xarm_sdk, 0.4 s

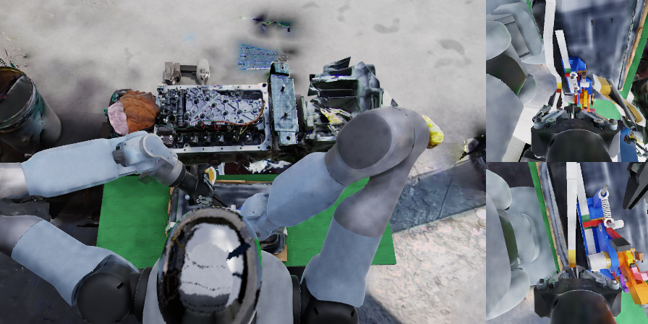R 182 -77 610, -1 -1 -100, 99 -16 0, 15. L 255 18 705, -23 -69 -68, 97 -14 -19, 5. Camera -28 -38 1726, 38 1 -92, 6 -100 1
right.set_servo_cartesian([181.5, -77.2, 610.1, -179.8, 0.8, 80.7])
right.set_gripper_position(123)
left.set_servo_cartesian([254.6, 17.9, 704.8, -164.8, 44.8, 92.7])
left.set_gripper_position(44)

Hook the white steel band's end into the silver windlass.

right.set_servo_cartesian([182.0, -81.4, 634.2, -179.9, 1.3, 81.3])
right.set_gripper_position(0)
left.set_servo_cartesian([254.6, 18.0, 704.7, -164.7, 44.8, 92.7])
left.set_gripper_position(39)
